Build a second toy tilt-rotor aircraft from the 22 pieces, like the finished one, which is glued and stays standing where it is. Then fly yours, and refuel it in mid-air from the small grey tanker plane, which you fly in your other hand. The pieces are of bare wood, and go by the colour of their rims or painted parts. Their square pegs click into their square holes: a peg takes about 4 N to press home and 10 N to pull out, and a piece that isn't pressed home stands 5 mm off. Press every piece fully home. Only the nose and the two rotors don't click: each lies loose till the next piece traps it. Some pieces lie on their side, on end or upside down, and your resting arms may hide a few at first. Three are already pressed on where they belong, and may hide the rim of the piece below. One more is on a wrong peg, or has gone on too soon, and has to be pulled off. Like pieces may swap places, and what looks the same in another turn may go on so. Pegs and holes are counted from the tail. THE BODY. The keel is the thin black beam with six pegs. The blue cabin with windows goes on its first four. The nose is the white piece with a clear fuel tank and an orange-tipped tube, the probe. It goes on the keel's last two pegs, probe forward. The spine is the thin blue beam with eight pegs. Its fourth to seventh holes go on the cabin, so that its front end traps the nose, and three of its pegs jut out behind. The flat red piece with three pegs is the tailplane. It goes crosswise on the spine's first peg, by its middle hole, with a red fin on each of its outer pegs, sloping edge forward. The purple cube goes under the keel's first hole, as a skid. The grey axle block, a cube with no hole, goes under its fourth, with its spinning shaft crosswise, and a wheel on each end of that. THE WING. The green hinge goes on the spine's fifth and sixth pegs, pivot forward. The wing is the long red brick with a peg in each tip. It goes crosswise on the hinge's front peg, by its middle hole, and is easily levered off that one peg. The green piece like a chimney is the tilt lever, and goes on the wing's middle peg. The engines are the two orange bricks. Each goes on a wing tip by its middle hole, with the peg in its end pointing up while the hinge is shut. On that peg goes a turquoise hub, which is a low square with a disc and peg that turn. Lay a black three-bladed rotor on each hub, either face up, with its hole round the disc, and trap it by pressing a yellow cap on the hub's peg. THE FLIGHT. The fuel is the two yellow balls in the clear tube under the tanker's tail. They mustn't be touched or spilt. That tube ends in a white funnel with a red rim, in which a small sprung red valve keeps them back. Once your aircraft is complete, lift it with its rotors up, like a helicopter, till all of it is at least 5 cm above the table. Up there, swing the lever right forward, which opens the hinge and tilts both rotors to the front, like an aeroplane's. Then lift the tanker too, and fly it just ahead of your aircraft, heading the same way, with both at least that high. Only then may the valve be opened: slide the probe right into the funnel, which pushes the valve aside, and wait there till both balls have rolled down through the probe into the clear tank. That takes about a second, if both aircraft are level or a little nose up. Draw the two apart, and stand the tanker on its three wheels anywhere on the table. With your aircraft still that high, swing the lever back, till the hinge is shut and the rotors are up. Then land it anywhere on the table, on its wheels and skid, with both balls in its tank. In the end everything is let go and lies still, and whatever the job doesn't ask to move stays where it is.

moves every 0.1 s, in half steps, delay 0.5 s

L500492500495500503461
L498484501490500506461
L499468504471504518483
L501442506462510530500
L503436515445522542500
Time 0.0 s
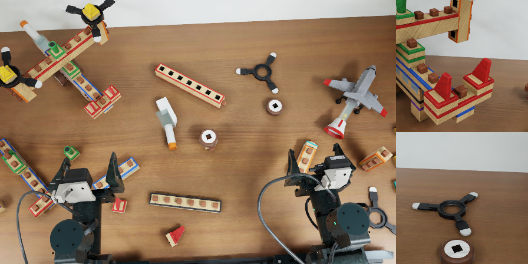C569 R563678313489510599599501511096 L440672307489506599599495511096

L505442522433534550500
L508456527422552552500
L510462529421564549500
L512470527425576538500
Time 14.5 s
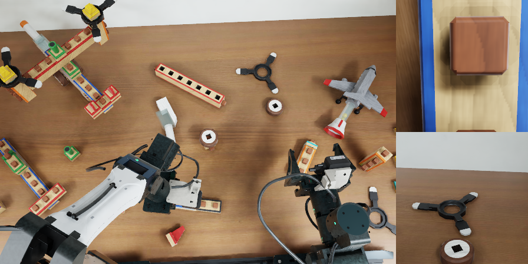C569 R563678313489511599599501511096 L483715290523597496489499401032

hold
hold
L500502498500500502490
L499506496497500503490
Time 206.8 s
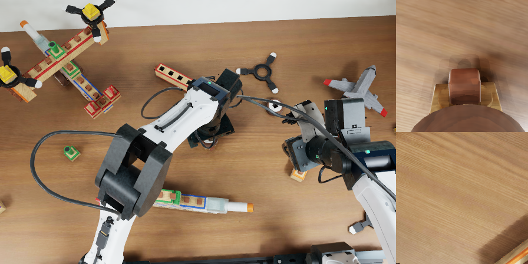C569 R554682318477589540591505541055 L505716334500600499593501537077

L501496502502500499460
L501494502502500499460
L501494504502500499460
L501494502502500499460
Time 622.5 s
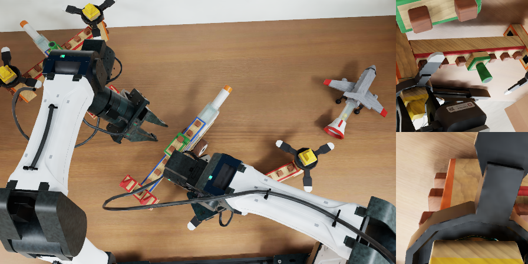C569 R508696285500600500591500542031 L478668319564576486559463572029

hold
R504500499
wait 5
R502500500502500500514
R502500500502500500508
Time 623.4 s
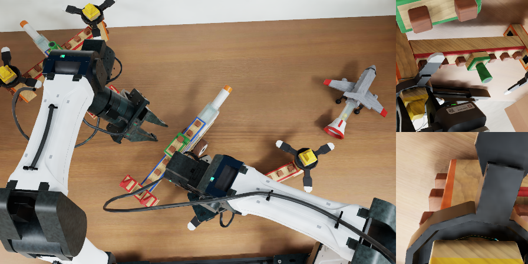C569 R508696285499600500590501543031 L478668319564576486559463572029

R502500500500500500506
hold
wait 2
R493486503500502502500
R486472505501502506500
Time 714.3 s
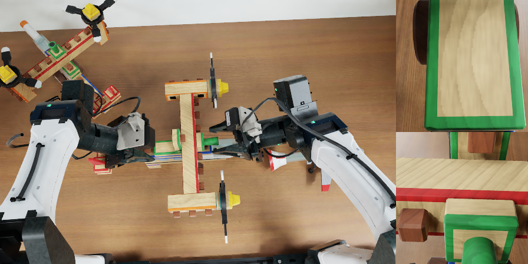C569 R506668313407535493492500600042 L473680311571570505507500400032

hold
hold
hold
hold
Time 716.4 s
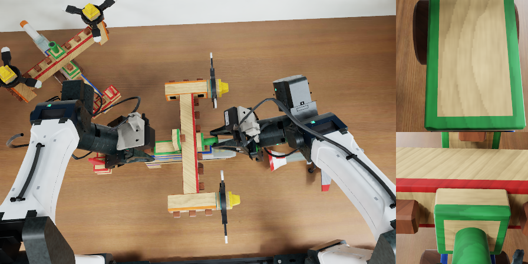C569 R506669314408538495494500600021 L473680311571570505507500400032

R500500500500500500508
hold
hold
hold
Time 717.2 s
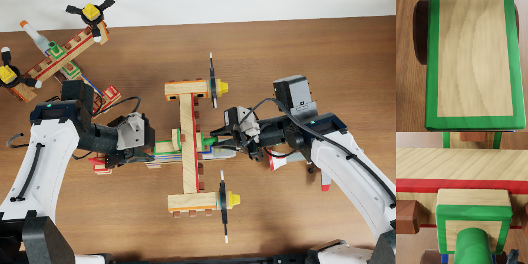C569 R506669314408538495494500600018 L473680311571570505507500400032

R471432501509496496500
R463420500509494496500
R452412495509492498500
R443410489508490500500 L502502499
R433418486506490501500 L504502499
R432432484502490500500 L507500497
R431454486497492495500 L507500497
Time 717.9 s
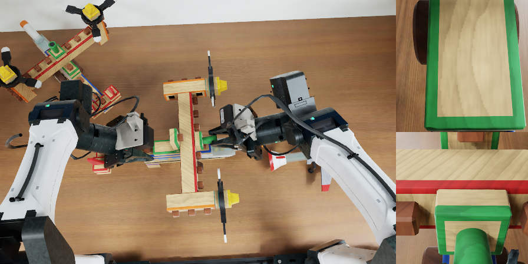C569 R505666315411546496496501600019 L472680312571570506508500400032

R433470488494496492500
R440486492492498490500
R448496496492500490500
R457500498492502490500
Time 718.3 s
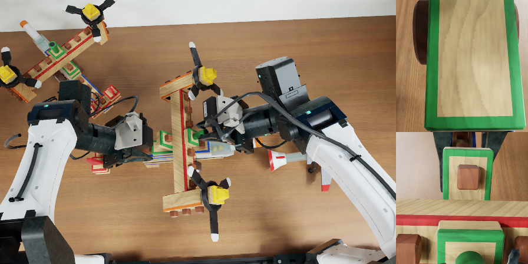C569 R497655314413550497493495600019 L472680312571571505507500400032

R464506498494502490500
R469508499494502492500
R473510500494502492500
R475510500493500494500
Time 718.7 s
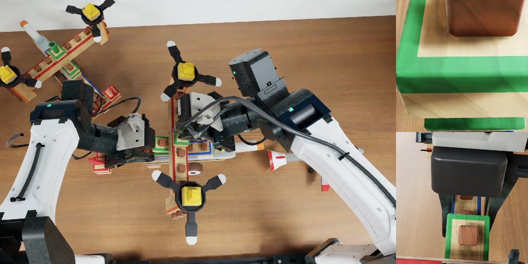C569 R488651312416554495492496600019 L473680311570571505506500400032

R477510501495500495500
R484510500495500495500
R489512502495502495500
R491512502495502495500
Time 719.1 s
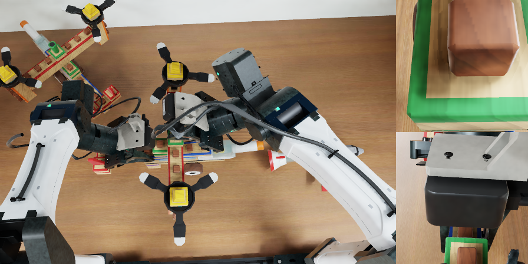C569 R484651312418557496493497600018 L473680311570571504506500400032

R491512502495500495500
R491512502495500495500
R491510502495500497500
R493510503495500497500
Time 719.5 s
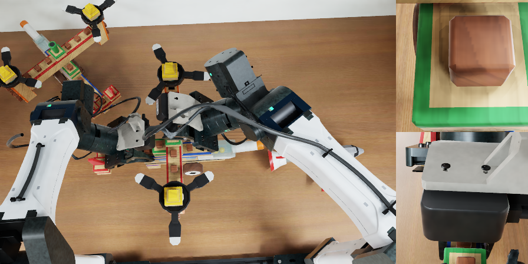C569 R482651312419558496494497600018 L473680311570571504507500400032

R491510502495500497500
R494510501
R496510499
R500508500
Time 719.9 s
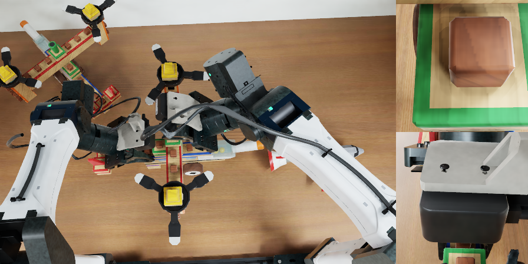C569 R482652312419558497494497600018 L473680311570571504507499400032

R500508500
R500508500
R500508500
R500506500 L502496500
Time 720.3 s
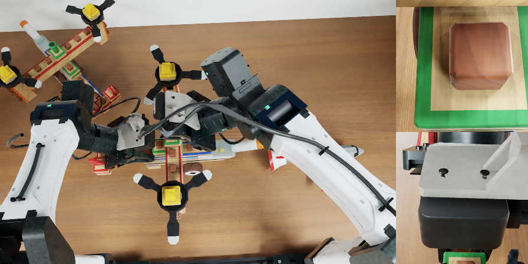C569 R481652313419559496494498600018 L473680311570571504507499400032

R500506500 L504496501
R500504500 L504496501
R500504500 L504496501
L504494501
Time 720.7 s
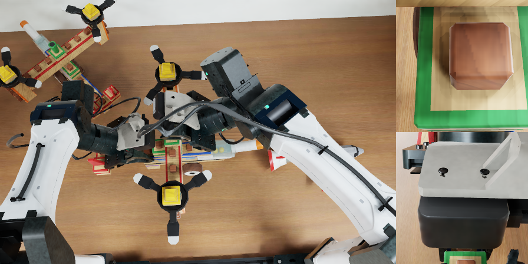C569 R481652313419559496494499600018 L473681311570572504508499400032

L506494501
L506494501
L506494501
R500502500500500498524 L504494501
R500502500500500500524 L506494501
R501494502504500501512 L504496501
R505482503505502503500 L498502501
R503482503505500505500 L496504501
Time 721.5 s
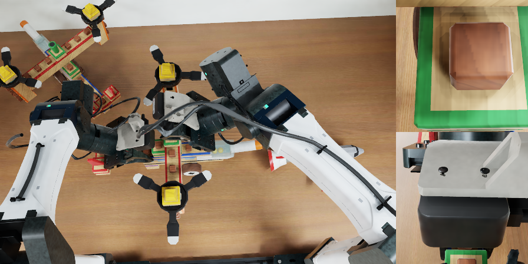C569 R481652313420559496494500600018 L472681311569572504507499400032

R503482503505500505500 L496504501
R510470509506502508500 L496504501
R518460512508504508500 L496504501
R535446516508504508500 L496504501
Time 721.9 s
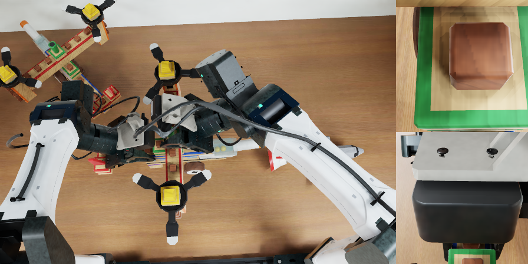C569 R481655312421561494494502600041 L474679311572569505507499400032

R549436520508504508500 L496502501
R556428517508502508500
R555420511510498511500
R541432499510494511500
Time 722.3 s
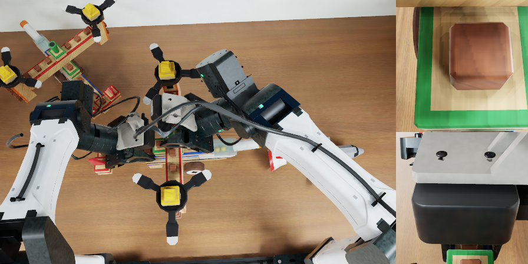C569 R481654312421561495494501600041 L473680311572569505507499400032

R530448493508490510500
R516466483504488507500
R510472486503488507500
R502472490504490507500
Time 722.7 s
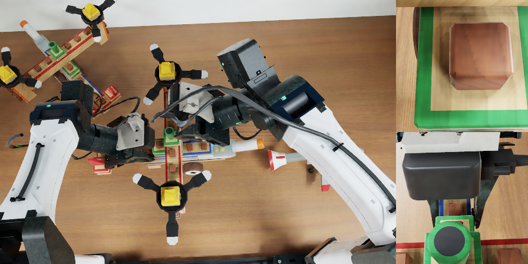C569 R491648315421562499500502600041 L473680311571570505507499400032

R499472496506494508500
R498476500504496507500
R500478500504496507500
R498478500504496507500
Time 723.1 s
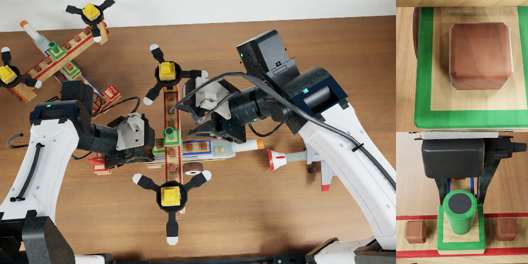C569 R495646314421562496497503600041 L473680311571570505507499400032

R498478500504496507500
R500480500503498507500
R500486500
R500492500
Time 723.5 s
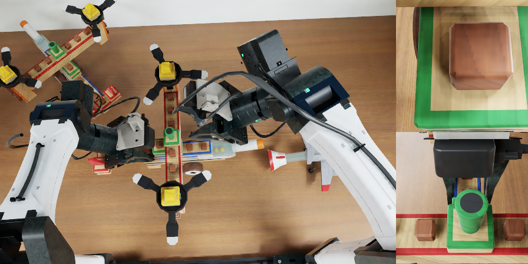C569 R495645313421562495495502600041 L473680311571570505507500400032

R500496498
hold
hold
hold
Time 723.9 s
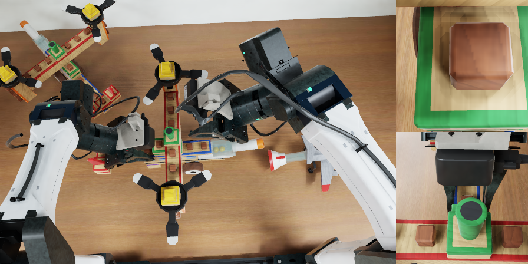C569 R495643313420560495494501600041 L473680311571570505507500400032

hold
hold
hold
R508492508502502500500 L501510496498500500490
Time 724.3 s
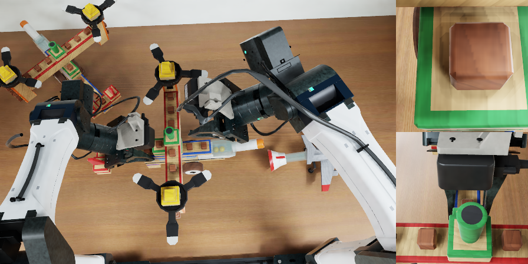C569 R495642313419559495494500600041 L473680311571570505507500400032

R517480514503506503500 L499518494496500499490
R536488513500510498500 L498542489492500498490
R551502504496514493500 L500564484488500497490
R574524507491530486500 L501582480486500497490
R593544516486546480500 L499588479488500497490
R610570520476564472500 L498576483493500496490
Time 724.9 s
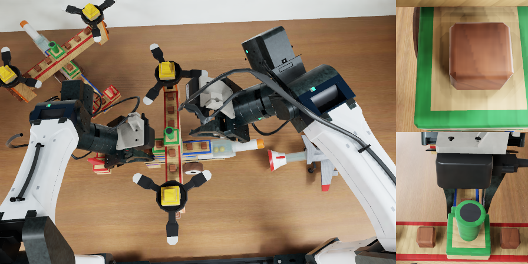C569 R496641314419559497496500600041 L473680311571570505507500400032

R620584524471574466500 L499564485495498497490
R626590522469582466500 L501552486495498497490
R632592517469586468500 L501546486495500497490
R636590507470588468500 L502542484493500496490
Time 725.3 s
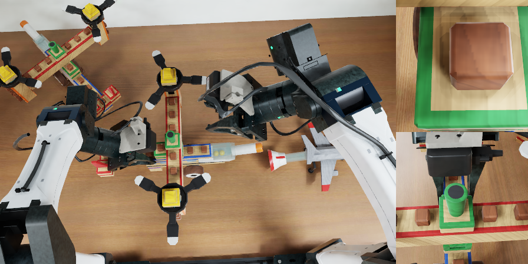C569 R508641315421561506509502600041 L473689311571570503506498400032

R637590501470590470500 L502540482493500496490
R638588491471592473500 L503536480493498496490
R638588483473592473500 L503534480493498496490
R634584474477590474500 L503534480493498496490
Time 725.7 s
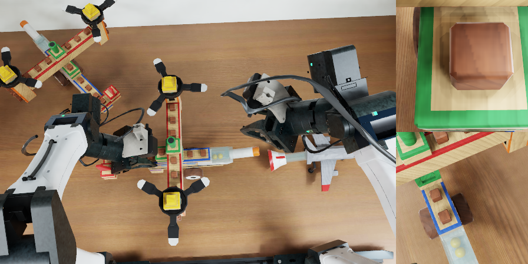C569 R525649317434571523541509591041 L473695312571570504506500400032

R631580469479590477500 L502534482492498498490
R614570469481582477500 L502528484494498499490
R601562470482574479500 L501524488497498497490
R579550478486558482500 L501522486495498497490
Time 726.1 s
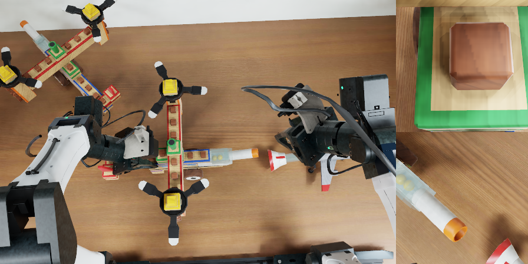C569 R548661314460583539581512558041 L473699312571570505506501400032

R566542481489546485500 L500522482492498498490
R546530488493534488500 L501520480490498498490
R534524494492526490500 L501520480492498498490
R525522498492518490500 L501520480492498498490
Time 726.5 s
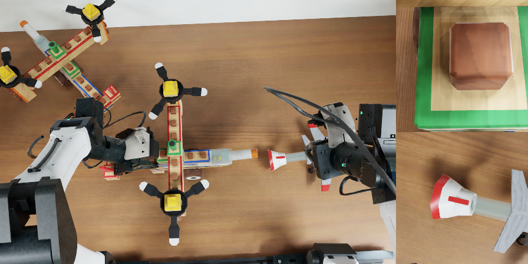C569 R564670309484588544598507521041 L473700313571570506506503400032

R521522497492512492500 L501520480492498498490
R517522498494510492500 L502516484492498498490
R515522497493508494500 L498512489494500501490
R513522497493508494500 L498512491
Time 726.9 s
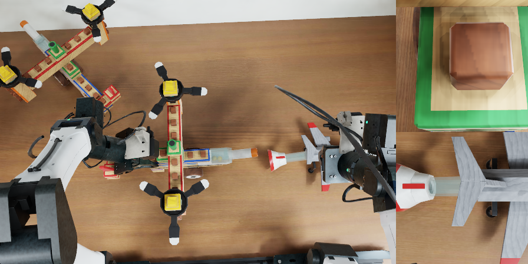C569 R570672307495589545600504504041 L473701313571570506506503400032

R513522497491506494500 L497510495
R511518496493506494500 L497508495
R506510499497504497500 L497508495
R502506499 L497508495
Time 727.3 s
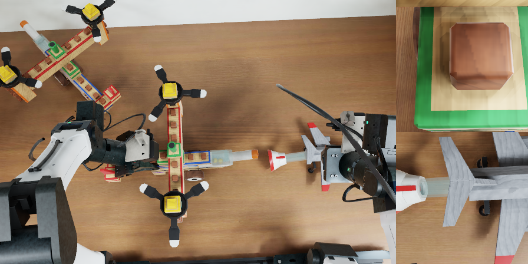C569 R571672307497589545600503501041 L473702312573568505507501400032

L497508497
L497508497
L497508497
L495508497
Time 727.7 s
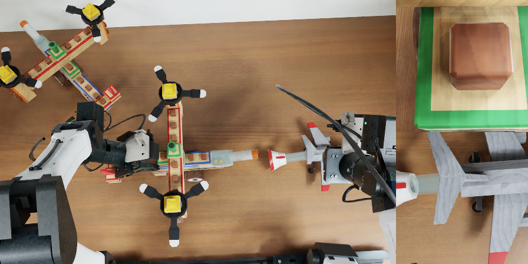C569 R573673306500590543600501498041 L473702312573568505507500400032

L495506497
L495506497
L497506497
L497506497
L497506497499500504523
L494506499499500504523
L496506499499500504519
L496504501
L496504501
L496504501
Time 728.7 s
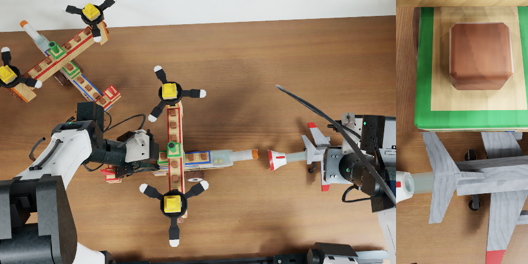C569 R573674306501590543600500497041 L473702312573568505507500400034

L494492507504500501500
L493480513506498499500
L490470514506498499500
L486460515508498500500
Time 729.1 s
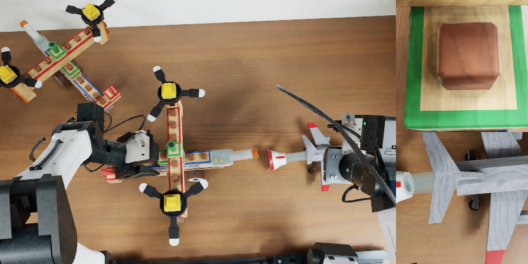C569 R573674306501590543600500497041 L473702311573568505507500400053

L476436523512498501500
L470416532518496502500
L465400535522498503500
L465396527520500503500
L474414514516502502500
L481434504514504501500
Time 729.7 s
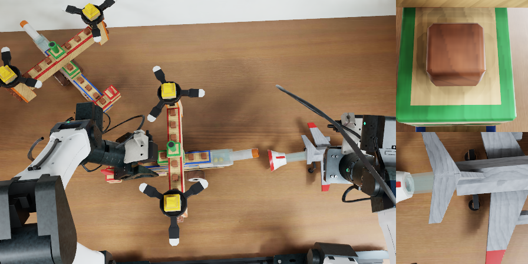C569 R573674306501590543600500497041 L472700310574568502507495400053

L490454498510504500500
L494466499508504500500
L497472503510502500500
L496474509512500501500
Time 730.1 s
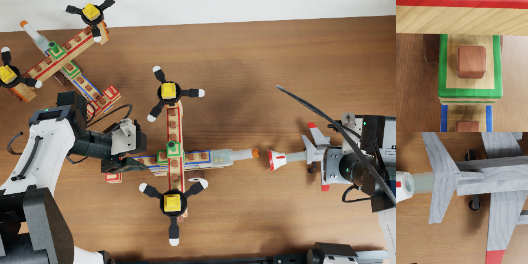C569 R573674306501590543600500497041 L468688312573568504509496400053

L495476511512500501500
L495476511512500501500
L495476511512500501500
L495476511512498501500
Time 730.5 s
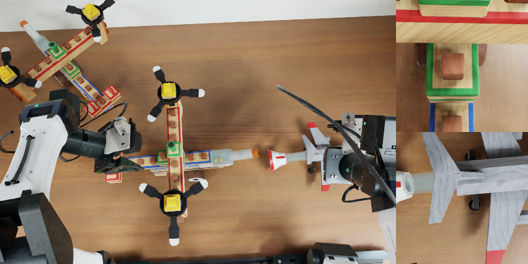C569 R573674306501590543600500497041 L467684309574567501507494400053

L496480509510498502500
L499486506
L499494504
hold
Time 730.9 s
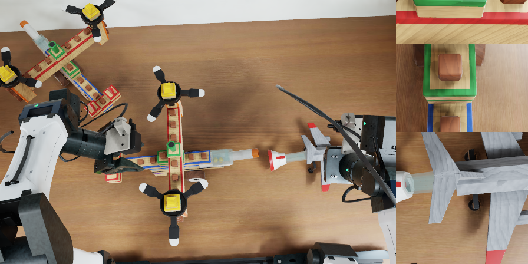C569 R573674306501590543600500497041 L466684309574568501506495400053

hold
hold
hold
hold
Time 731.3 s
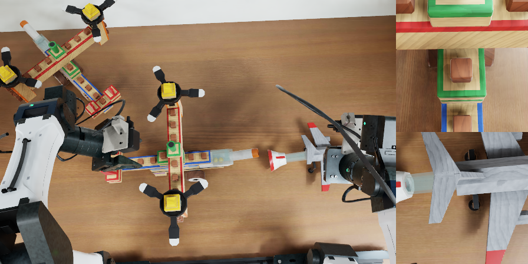C569 R573674306501590543600500497041 L466681310573568505507500400053

hold
hold
hold
hold
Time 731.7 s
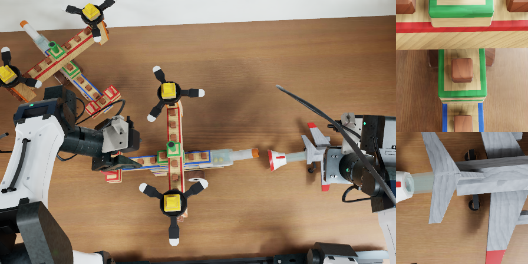C569 R573674306501590543600500497041 L466681311573568505507500400053

hold
hold
hold
hold
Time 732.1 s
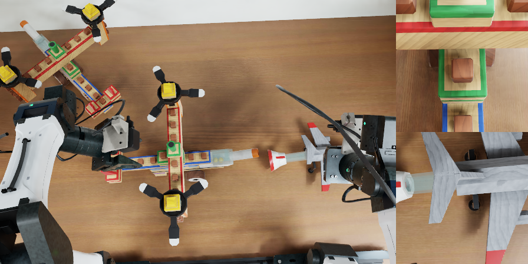C569 R573674306501590543600500497041 L466681311573568505507499400053

done
